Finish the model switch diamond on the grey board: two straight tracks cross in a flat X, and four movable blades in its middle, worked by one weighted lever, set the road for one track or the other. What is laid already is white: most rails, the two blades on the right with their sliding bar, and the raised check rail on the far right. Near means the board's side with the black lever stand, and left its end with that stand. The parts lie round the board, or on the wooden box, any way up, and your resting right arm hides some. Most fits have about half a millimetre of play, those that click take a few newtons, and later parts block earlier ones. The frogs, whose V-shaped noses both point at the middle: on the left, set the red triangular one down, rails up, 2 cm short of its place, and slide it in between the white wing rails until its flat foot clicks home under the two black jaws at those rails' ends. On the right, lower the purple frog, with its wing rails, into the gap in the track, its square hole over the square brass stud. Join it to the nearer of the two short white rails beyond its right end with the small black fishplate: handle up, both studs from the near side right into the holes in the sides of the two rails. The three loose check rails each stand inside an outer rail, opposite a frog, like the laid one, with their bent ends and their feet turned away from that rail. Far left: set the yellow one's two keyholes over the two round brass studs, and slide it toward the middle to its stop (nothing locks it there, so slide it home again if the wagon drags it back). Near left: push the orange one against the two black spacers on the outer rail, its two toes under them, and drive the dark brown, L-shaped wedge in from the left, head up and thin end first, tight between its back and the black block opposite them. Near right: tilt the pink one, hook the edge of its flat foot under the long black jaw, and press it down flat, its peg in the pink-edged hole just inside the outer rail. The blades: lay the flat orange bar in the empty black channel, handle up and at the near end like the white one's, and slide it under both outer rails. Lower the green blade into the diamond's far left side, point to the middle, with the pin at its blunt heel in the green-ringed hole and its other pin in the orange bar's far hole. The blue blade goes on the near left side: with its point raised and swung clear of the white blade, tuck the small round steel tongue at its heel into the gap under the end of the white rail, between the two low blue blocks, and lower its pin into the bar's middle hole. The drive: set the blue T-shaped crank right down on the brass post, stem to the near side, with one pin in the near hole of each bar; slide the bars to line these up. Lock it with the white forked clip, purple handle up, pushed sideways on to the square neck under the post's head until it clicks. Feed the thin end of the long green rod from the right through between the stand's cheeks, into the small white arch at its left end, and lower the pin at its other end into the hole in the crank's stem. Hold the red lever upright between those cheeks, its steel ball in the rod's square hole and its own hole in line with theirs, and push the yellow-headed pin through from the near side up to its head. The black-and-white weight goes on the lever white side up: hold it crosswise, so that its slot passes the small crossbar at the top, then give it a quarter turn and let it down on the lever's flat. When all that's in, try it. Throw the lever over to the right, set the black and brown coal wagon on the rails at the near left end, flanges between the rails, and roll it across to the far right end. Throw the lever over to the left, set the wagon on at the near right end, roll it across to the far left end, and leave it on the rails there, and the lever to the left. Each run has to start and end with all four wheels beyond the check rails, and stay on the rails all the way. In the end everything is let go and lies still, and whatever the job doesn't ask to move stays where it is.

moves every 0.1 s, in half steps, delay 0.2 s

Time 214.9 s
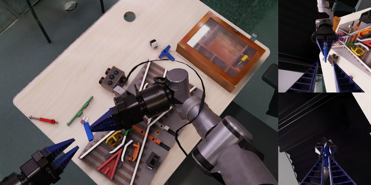C571 R462715294407499464515590458013e547678276 L455711284576516563515590459036e412681175

hold
L507500506500500500482
L512502511500500500482
L517502514500500498489
L512502509
L512504509
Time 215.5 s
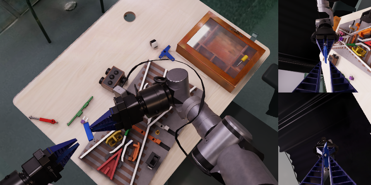C571 R462715294407499464515590458013e547678276 L457712286576515563515590460019e412681176

L514504511498498500500
L518504512
L515500508
L514500510
L514502510
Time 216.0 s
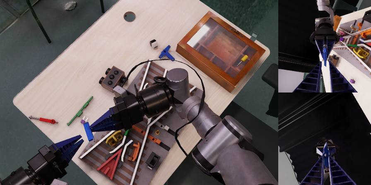C571 R462715294407499464515590458013e547678276 L459712288575516564516590459019e414682178

L514502510
L512504509
L512502509
L514502510
L511502507
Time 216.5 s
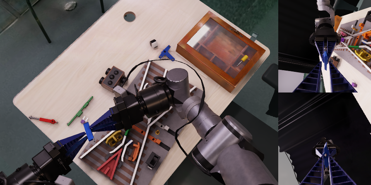C571 R462715294407499464515590458013e547678276 L462713290575516564516590460019e415683179

L505500503500498498481
L502500500500498500481
L502500500500500500492
L502500500500500500494
L502500500500500500494
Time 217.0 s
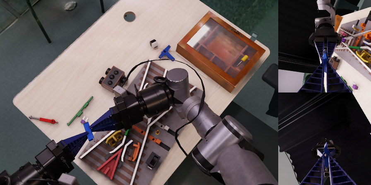C571 R462714294407499464515590458013e547678276 L463713291575515565516590460007e415684180

L502500500500500500494
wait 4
R500500498500498500514
R500500498500498500509
R500500500500500498506e507504497
Re509506496
hold
hold
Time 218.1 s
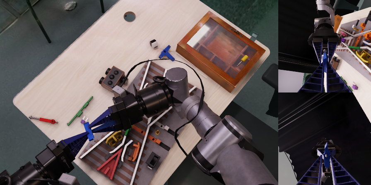C571 R462714294407499464516590459021e547678277 L463713291575516564516590460007e415684180

R519498509
R539498516
R558500526
R563500527e495468530
R555500528e501476523
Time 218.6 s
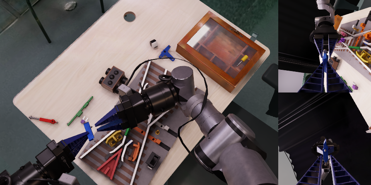C571 R469715296407499463516590459021e549676279 L463713291575516564516590460007e415684180

R541500526495494485500
R529490532492488473500
R525486535495488468500 L506494501505502512494
R524494530498488465500 L514488503509504525494
R523496532499492461500 L518486502513506532494
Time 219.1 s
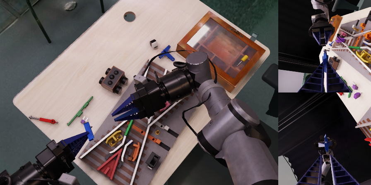C571 R480713304410512459531584456021e548667286 L464713292575517564513591461007e414683180

R525494535499494461500 L520488503514508536494
R526496537501496461500 L522494503512508536494
R527500541503498460500e499458520 L524492504514510536494
R528502546505500460500 L526496502513512534494
R525498549507502463500 L526496504513512534494
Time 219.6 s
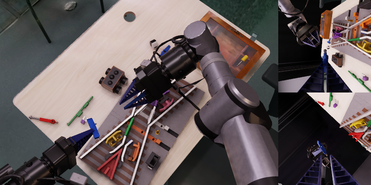C571 R487713312422543454562567458021e545655293 L468711293570533563481594472007e408677183

R529502550509502461500 L526498504512512536494
R531506551509504463500 L528500505512514536494
R531508553511506463500 L530502505511516533494
R532510555511506463500 L530504505511516533494
R532510557515508464500 L530506505511516533494
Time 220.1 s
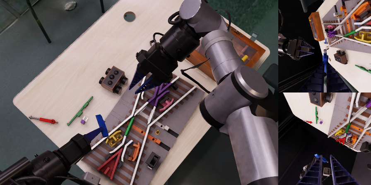C571 R496713326441572463580544458021e546646296 L475712295563550559447583487007e404670191

R533514559514510466500 L532508504509518533494
R531516559516512467500 L532512504509518533494
R532518557518512469500 L532514505509518533494e529518534
R530522556521512472500 L532518505507520532494e533520535
R530526554523514473500 L529518507507520530494
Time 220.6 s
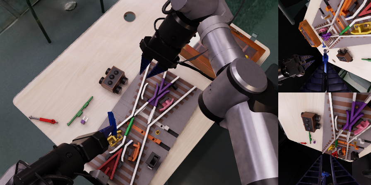C571 R503716340460589479585527454021e542640296 L482715296555563555424565502007e406669200

R529528552527516473500 L525522508507520532494
R528530556523518475500e447492488 L528528505505520532494
R517518533511512486500 L518516504502512519494
R506508510 L504508499499504506494
R502504500e494502499 L496504499
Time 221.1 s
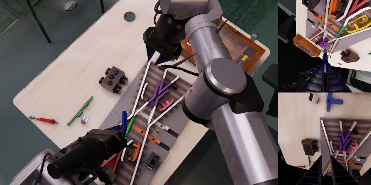C571 R510722352478598499583518448021e534638295 L489719298547573550412545518007e412671208

R502504499e492500498 Le503508495
R502504499e492500498 Le503508495
R496502499
R496502501
hold
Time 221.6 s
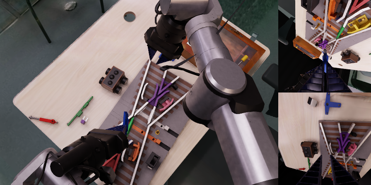C571 R510723352478598499583518448021e534638295 L488720297547573549412544518007e413671209

R504502501
hold
hold
hold
hold
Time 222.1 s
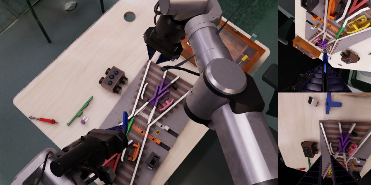C571 R510723352478598499583518448021e534638295 L488720298547573549412544518007e414670211

L506498501502508511494
L512494503503516521494
L519496507504520526494
L519504507504520526494
L521518505504522526494
L523526506502522525494
L521542505500522525494
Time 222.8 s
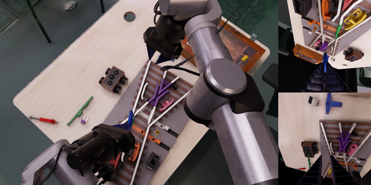C571 R510723352478598499583518448021e534638295 L492721299538581545409524534007e418667218

L519552507500522525494
L516566504501520523494
L514564503500516518494
L508558502498514516494
L505546503500508510494
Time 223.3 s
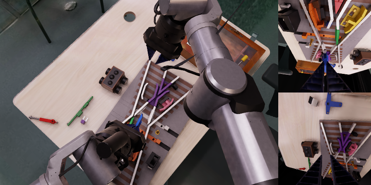C571 R510723352478598499583518448021e534638295 L497735299529588538414506550007e426667226

L501538502501504506494
L502532500
L502526500
L502522499500502502494
L500518498
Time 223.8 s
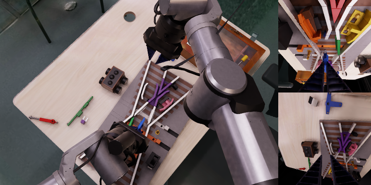C571 R510723352478598499583518448021e534638295 L498743300526589537416502554007e431668227

L502516500
L502516500500502502494
L502516500e504492507
L502512500e500490508
L498504500
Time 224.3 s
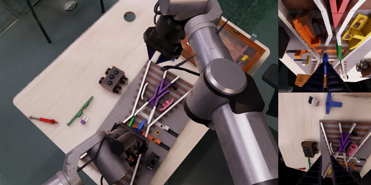C571 R510723352478598499583518448021e534638295 L499748300525590536417501555007e433669228

L498502500
hold
hold
L500504500502502500507
L500510500
L498512500
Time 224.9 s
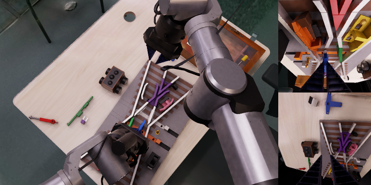C571 R510723352478598499583518448021e534638295 L499748300525590537417500556007e433669228

L500514500
L502512499498502500500
L500512498
L500508500
L502506500
